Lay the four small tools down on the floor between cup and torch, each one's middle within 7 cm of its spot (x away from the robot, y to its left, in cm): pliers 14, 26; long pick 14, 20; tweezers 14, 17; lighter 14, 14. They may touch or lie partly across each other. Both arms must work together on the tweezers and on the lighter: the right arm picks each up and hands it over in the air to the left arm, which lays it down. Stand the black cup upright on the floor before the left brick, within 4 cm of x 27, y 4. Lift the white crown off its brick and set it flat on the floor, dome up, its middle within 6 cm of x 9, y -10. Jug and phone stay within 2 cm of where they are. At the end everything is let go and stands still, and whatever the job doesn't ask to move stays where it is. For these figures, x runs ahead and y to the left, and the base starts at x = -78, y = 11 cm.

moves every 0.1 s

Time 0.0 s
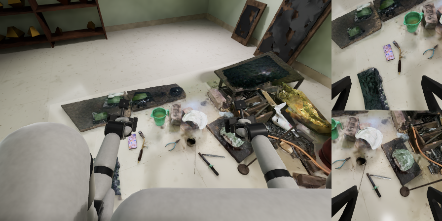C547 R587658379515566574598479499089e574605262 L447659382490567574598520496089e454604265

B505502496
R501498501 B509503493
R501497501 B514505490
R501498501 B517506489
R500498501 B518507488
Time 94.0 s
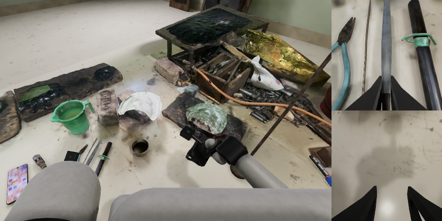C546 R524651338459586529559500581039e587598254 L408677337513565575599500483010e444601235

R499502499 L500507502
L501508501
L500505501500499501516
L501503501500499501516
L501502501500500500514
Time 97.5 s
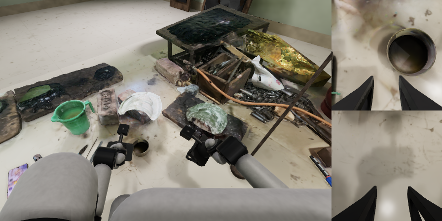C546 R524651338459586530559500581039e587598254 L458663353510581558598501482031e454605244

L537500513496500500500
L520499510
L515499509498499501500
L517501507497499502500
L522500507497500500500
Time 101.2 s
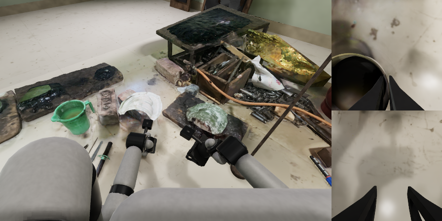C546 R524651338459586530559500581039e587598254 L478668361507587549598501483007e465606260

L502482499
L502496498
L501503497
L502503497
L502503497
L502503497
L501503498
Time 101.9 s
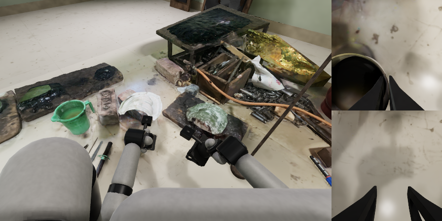C546 R524651338459586530559500581039e587598254 L478665362508586550598501483006e465606260

L500502499
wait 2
B503500495
B505499489
B506498484
B507497483
B508496481
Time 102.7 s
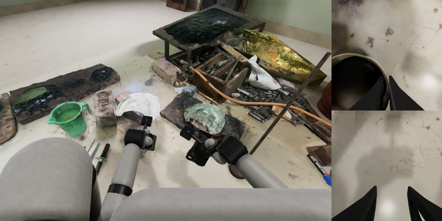C546 R524651338459586530559500581039e587598254 L478665362508587549598501483006e465606259

B508496481
B508495482
B508495482
B508495482
B508496481
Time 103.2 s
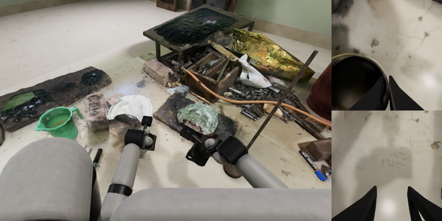C546 R525653336459586529558500582039e589600253 L479667359508587550599501484006e467608257

B508496481
B508496481
B508496481
B508496482
B508496482
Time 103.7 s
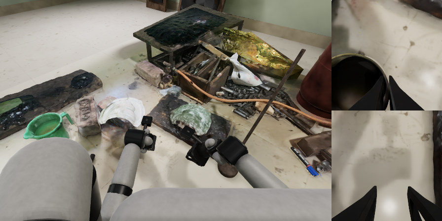C545 R527651339459586530559500580039e589598254 L481665363509587549598501482006e467606261

B508495482
B508495481
B508495481
B506497487
B504498493
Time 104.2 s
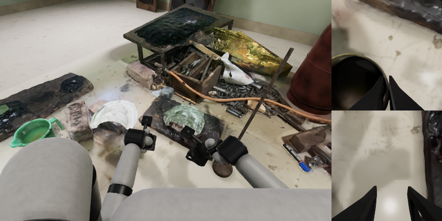C546 R525654333459586529559500581039e589600249 L479667356508587549599501483006e466609254

hold
hold
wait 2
L489501501
L478501501500499500494
L466501501500497500494
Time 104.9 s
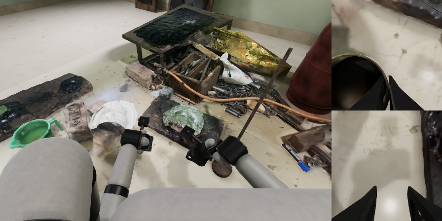C546 R525654333459586529559500581039e589600249 L474669355507587549599501485006e464608253

L463501501
L464500502500498499494
L478499503
L478498505501499500494
L473499504501499499494
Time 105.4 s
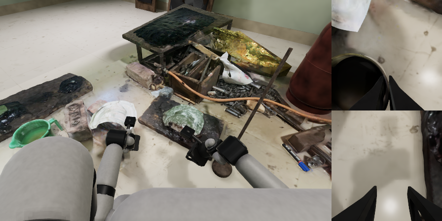C546 R525654330459586529558500581039e589600246 L461668352505587549599501488006e460607250

L461500503501498500494
L471499503
L476499503500499499494
L470498504500498499494
L460497505501497500494
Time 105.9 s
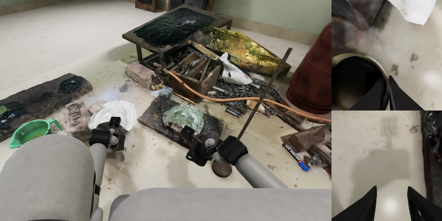C546 R525654330459586529558500581039e589600246 L445669352503587549600501493006e454606250

L473498505
L475499504501499500494
L470499504500499499494
L460497504500498500494
L471496505
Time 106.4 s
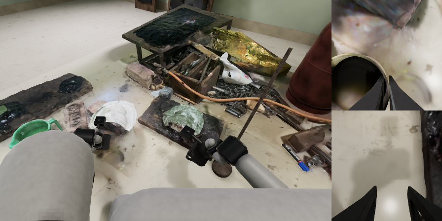C546 R525654330459586529558500581039e589600246 L427669353500587549600501497006e447602253

L474498505501499500494
L470501504501498499494
L461499503501497500494
L473496505
L488510505
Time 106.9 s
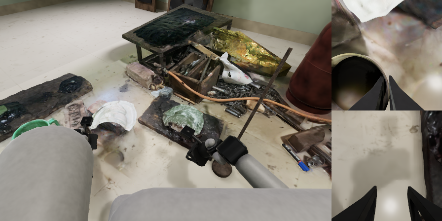C546 R525654330459586529558500581039e589600246 L413670354498587549600502501006e444599256

L495525504
L498524501
L505516502
L504504506501501499521
L503499506501501499521
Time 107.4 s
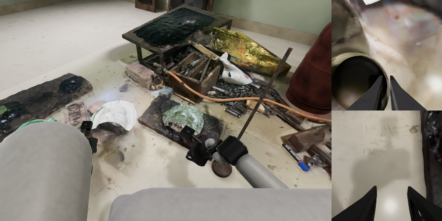C546 R525654330459586529558500581039e589600246 L411678354498587549600501501009e444598259

L503500503500501499517
L503501501
L503501501
L503501501
L502501501
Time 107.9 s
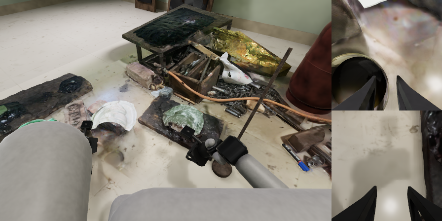C546 R525654330459586529558500581039e589600246 L412677354499587549600501501025e444598259

L501490501
L501479501
L505470500507500501500
L507469496513500501500
L510480487514499500500
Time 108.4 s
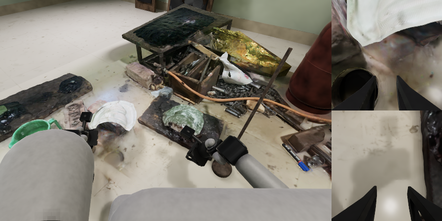C546 R525654330459586529558500581039e589600246 L416663357500579561600501498025e445601251

L512486485514499499500
L512483488516499500500
L515480492517499500500
L507491493509498500500
L500502494
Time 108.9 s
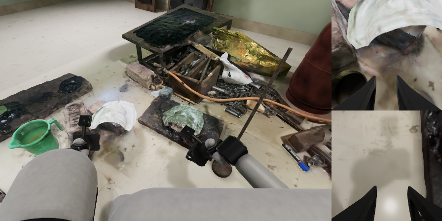C546 R525654330459586529558500581039e589600246 L422655353500564577600501498025e452606237

L497502497
L497501498
L497501498
L497501498
L497501499
L498501499
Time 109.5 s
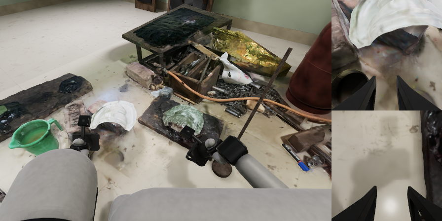C546 R525654330459586529558500581039e589600246 L421655353500564577600502499025e452606237

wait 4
L499501500500501503507
L499501500499501507507
L499501501498501513500
L500501501498502517500
L499499502498503519500
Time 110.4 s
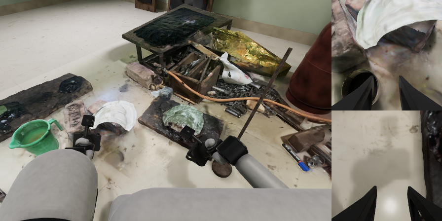C546 R525654330459586529558500581039e589600246 L419655353488565575598519500031e451606237

L498499502498503520500
L499499503498503520500
L499497504498503520500
L498497503498503520500
L497495505498503520500
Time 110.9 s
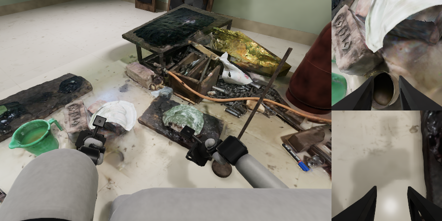C546 R525654330459586529558500581039e589600246 L419654354469560574586552494031e448605237

L497496505498502520500
L497497504498502520500
L497497504498502521500
L496496504498502521500
L497496505498503519500
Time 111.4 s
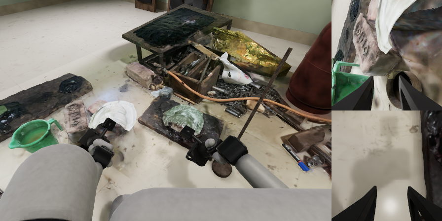C546 R525654330459586529558500581039e589600246 L417653355452548573563577490031e446603240

L497496505498503519500e507504507
L497497504498502515500e511506505
L502501503499501508500
L502502502499501503500
L503500502
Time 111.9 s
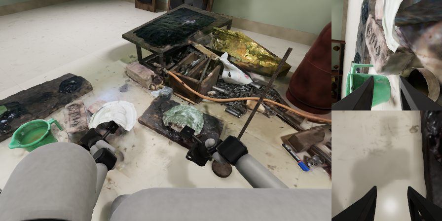C546 R525654330459586529558500581039e589600246 L415652355445540573547587487031e447604242

L503499503
L503500503
L503500503
L502499502
hold
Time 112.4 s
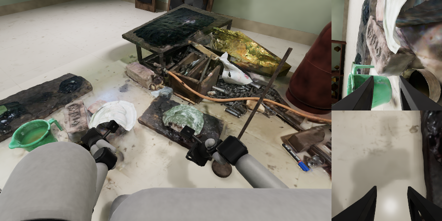C546 R525654330459586529558500581039e589600246 L416651356445540573546588487031e447604242

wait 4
L504506510500499500500
L507510520499498501500
L508507527
L506501530502498501500e523503531
L503499528e523502529
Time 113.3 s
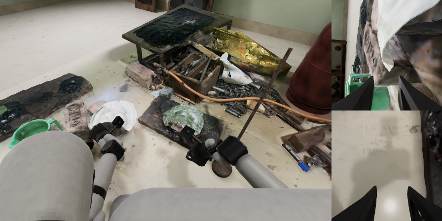C546 R525654330459586529558500581039e589600246 L419655364443540572545588486031e453604253

L504501525
L501500523
L498497521
L499497514501500500468
L498497506501499501468e507502504
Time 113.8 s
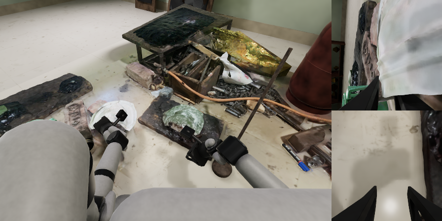C546 R525654330459586529558500581039e589600246 L420654375443539572545588487012e458602264

L496499500501499501483e506503499
L500507497499500498494
L500508496498500498494
L500508496498500498494
L499494496501500500494
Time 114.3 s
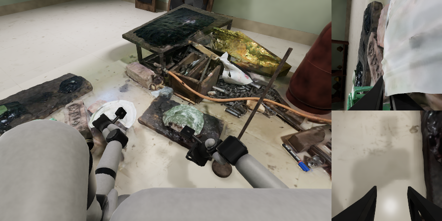C546 R525654330459586529558500581039e589600246 L420652376442538572545589489006e459603264

L500481496504500501494
L500467497510500503494
L499456501516500505495
L498468501512499505495e509507491
L496484501506499503496e509505497
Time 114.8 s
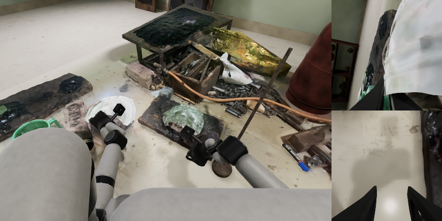C546 R525654330459586529558500581039e589600246 L419641374441526576541591501005e459605258

L498494501
L501494503
L500492504
L500492504
L500492503
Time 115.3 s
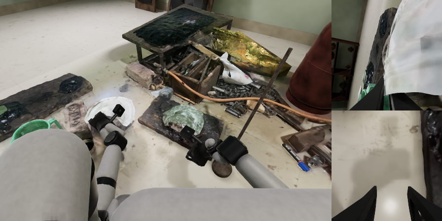C546 R525654330459586529558500581039e589600246 L420641373441526576541591501005e461606257

L500494503
L500497502
hold
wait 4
L501501495500502500496
L503501490500505500496
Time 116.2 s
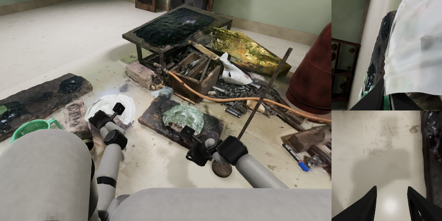C546 R525654330459586529558500581039e589600246 L420638374442524578541591503005e460606255

L506503480499509499496
L507510469497511499496e492508456
L509512463496514498496e491506448
L508511460496514499496
L508509460497515499496
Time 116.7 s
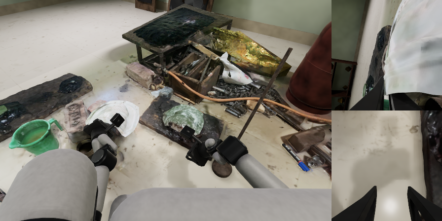C546 R525654330459586529558500581039e589600246 L424637363459525588541591494005e456608238

L510510461496515498496
L510509461496515499496
L511509461497515499496
L512509461497516498496
L512509461496516498496
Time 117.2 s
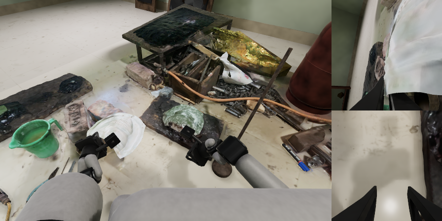C546 R525654330459586529558500581039e589600246 L430638344487527595539590480005e447602216

L512508461496515498496
L513508462496515498496
L512519466497514498496
L510529471497512499496
L503524481498506499496
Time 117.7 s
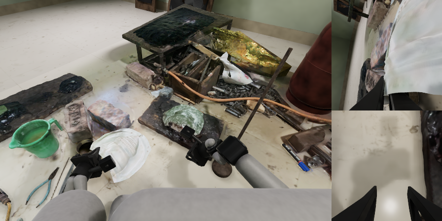C546 R525654330459586529558500581039e589600246 L434644329509530595533589468005e443595206

L502527490
L503533496
L501530499e509512512
L497526501e511514513
L499529502
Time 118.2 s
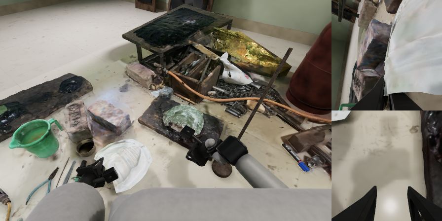C546 R525654330459586529558500581039e589600246 L435657327512532594533588466005e444598210

L500525502
L499518501
L500513502e512510510
L500515502e515512511
L499518500
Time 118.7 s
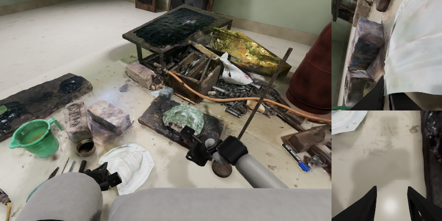C546 R525654330459586529558500581039e589600246 L436669327512532594533588466005e448603218

L496518500
L499515502
L502515501e513509513
L500508501500500499536e513508508
L500505500499499499536
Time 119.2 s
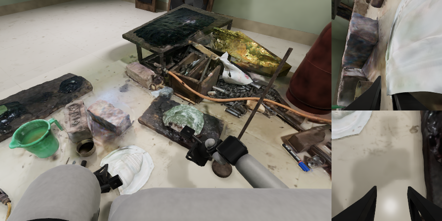C546 R525654330459586529558500581039e589600246 L436675328512530595534588467022e452606223

L500504498499499500528
L498504498499499500508
L497504497
L497503498
L498502498
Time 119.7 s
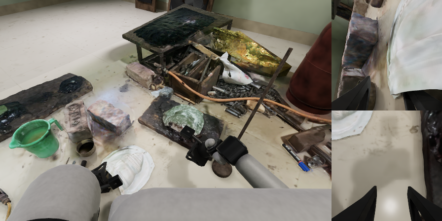C546 R525654330459586529558500581039e589600246 L436675328512531595534588467039e452606223

L493501491
L487500483
L483495477
L484492475e505498480
L488475480e512497471
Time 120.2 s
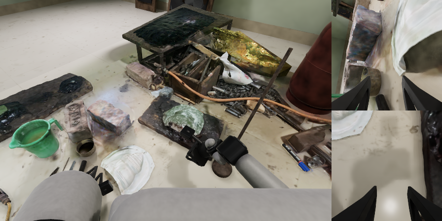C546 R525654330459586529558500581039e589600246 L427670321511531594533589467039e451604217

L494460486
L501450489
L497451487
L498473490
L502496494e507500493
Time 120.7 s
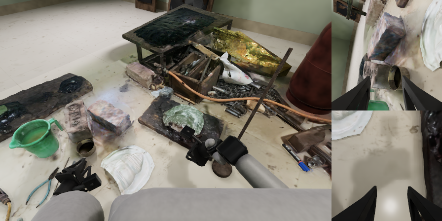C546 R525654330459586529558500581039e589600246 L425647318511529595532589469039e455600203

L503507496e506503499
L502505497
L502504498
L501503498
L501503498
L501503499
L501503499
L500502499
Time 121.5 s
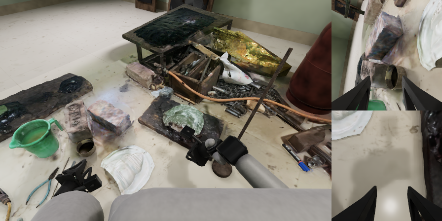C546 R525654330459586529558500581039e589600246 L426648317511531595534588468039e456600203

hold
hold
hold
hold
hold
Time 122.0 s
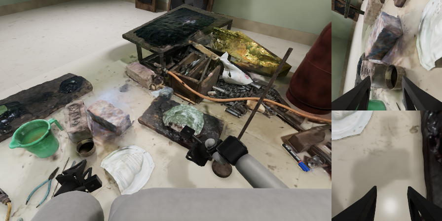C546 R525654330459586529558500581039e589600246 L426649317511531595534588467039e456600203

hold
hold
hold
hold
hold
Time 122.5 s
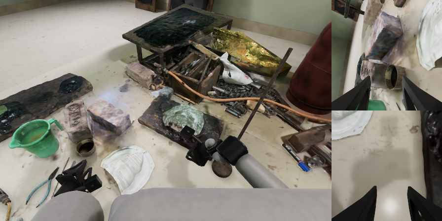C546 R525654330459586529558500581039e589600246 L426649317511531595534588467039e456600203

done
